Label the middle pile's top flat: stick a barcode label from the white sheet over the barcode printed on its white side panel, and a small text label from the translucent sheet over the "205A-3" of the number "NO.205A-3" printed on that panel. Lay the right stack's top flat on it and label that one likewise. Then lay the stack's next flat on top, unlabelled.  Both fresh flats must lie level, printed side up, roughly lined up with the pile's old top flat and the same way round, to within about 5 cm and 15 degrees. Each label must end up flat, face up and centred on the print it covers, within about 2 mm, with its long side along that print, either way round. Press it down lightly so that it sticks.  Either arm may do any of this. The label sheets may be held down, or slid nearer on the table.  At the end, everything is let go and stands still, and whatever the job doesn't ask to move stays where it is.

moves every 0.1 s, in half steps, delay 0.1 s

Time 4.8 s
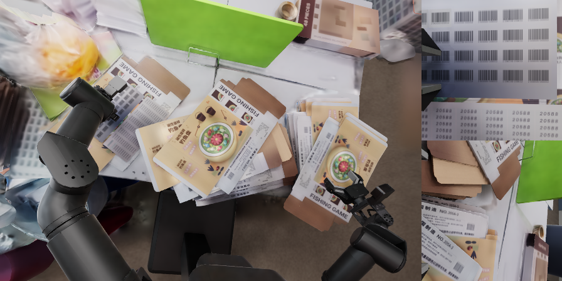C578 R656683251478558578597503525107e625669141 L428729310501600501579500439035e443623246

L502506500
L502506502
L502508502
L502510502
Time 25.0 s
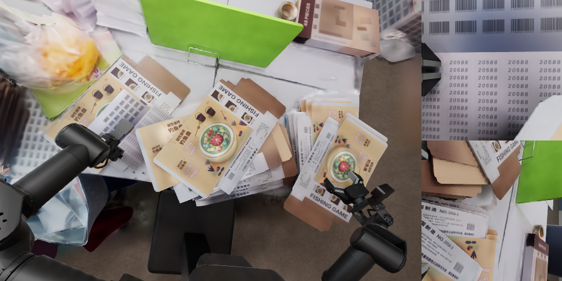C578 R656683251478558578597503525107e625669141 L436734271500600500581500441008e418617221

L506454497
L522428500
L539418501
L559410502
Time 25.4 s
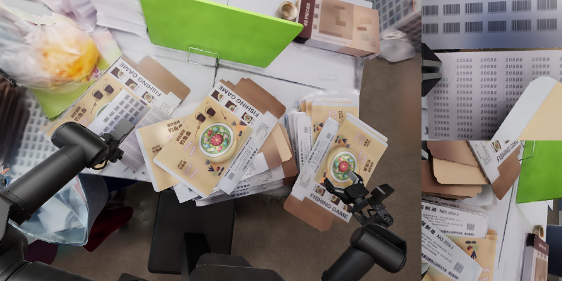C578 R656683251478558578597503525107e625669141 L439725269500600499581500441008e416614219

L569404500
L583418499
L591436498
L606462493
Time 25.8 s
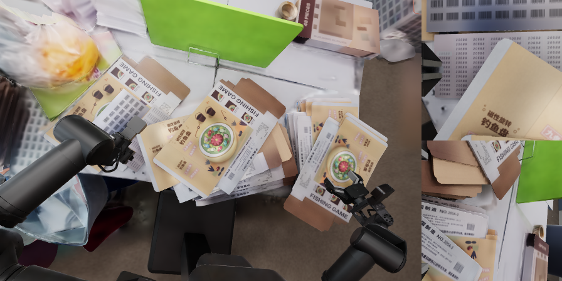C578 R656683251478558578597503525107e625669141 L454708268500600499581500442008e416611219

L616478491
L622490486
L621496482
L621498482500500500500
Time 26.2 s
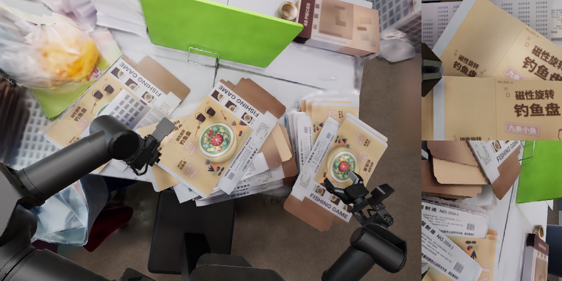C578 R656683251478558578597503525107e625669141 L478703266500600500581500442008e423610230

L623498482
L623498482
L623498482
L623498482
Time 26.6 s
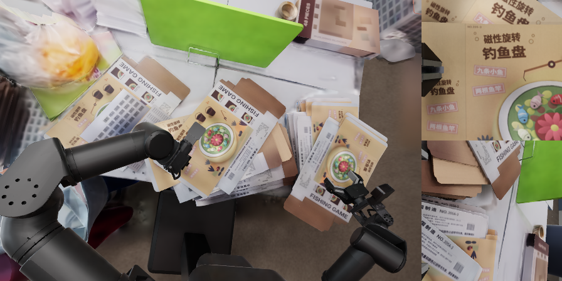C578 R656683251478558578597503525107e625669141 L503703263500600500582500442008e436611242

L623498484e593498556
L623500484e601500551
L620502487
L622502486
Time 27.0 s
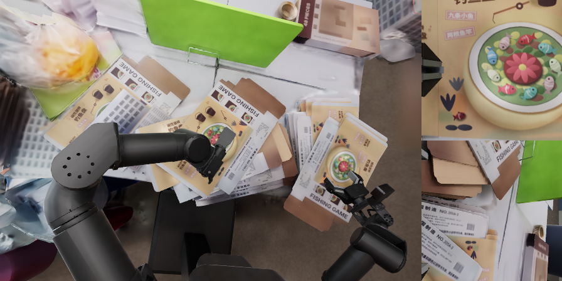C578 R656683251478558578597503525107e625669141 L528703260500600500582500442008e455612253

L625502486
L625504486
L623504484
L613508486
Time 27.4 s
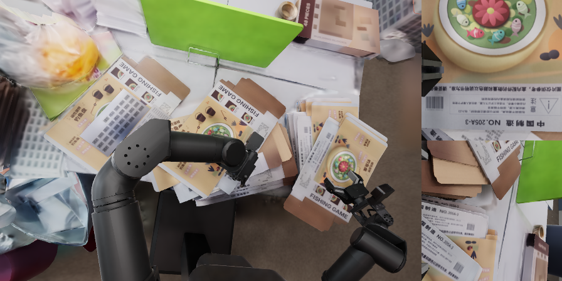C578 R656683251478558578597503525107e625669141 L553703257500600500581500442008e477615258

L605512487
L572528493
L544540496500498500500e542554484
L516528499e514544489
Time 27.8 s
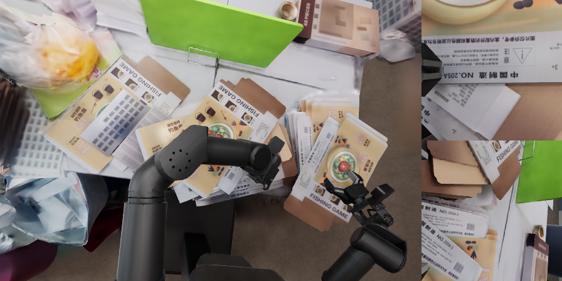C578 R656683251478558578597503525107e625669141 L571707255500600501581500442008e494619257

L507510493
hold
hold
hold
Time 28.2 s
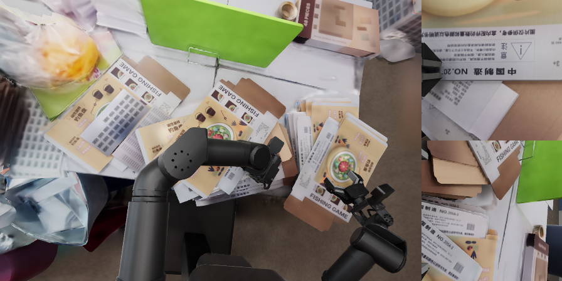C578 R656683251478558578597503525107e625669141 L572710254500600500582500442008e496624256

L500504500
L500508500
L500510498
L499508496e497522494
L500510498e497524494
L500510498
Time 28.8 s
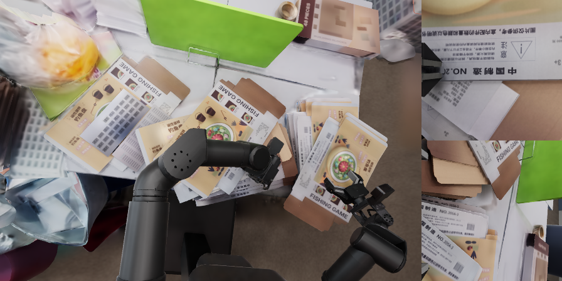C578 R656683251478558578597503525107e625669141 L572711254500600501581500442008e496626255

L498510500
L500508500
L500510500
L500510500
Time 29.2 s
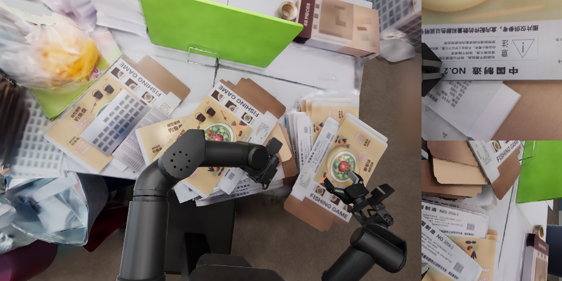C578 R656683251478558578597503525107e625669141 L572713254500600500582500442008e495628255

L500512498e499520494
L500510500e499522494
L500510498
L498508502
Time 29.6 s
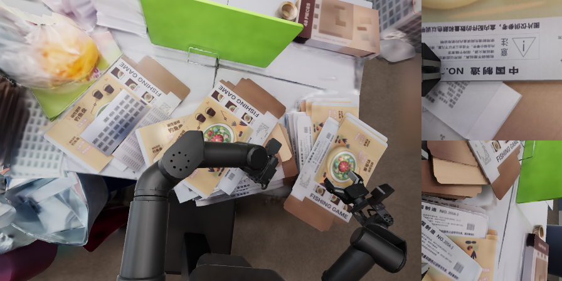C578 R656683251478558578597503525107e625669141 L573715254500600500581500442008e495631254

L496512503
L500500500
L500500500
L500500500
